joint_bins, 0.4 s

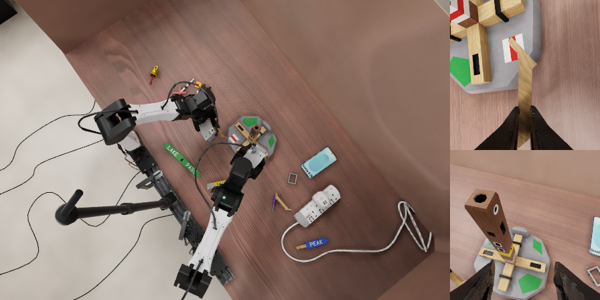R joints 31 77 64 -22 7 7, 365 -57 254, 76 30 -57, 35 -94 -3, 48. L joints -10 90 46 -21 26 85, 325 127 71, 33 -49 -81, -91 5 -40, 10. Camera 181 -132 1406, 8 12 -99, 81 -58 0

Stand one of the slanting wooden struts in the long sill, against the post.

108 128 154 65 96 117 123 103 126 122 159 146 139 0
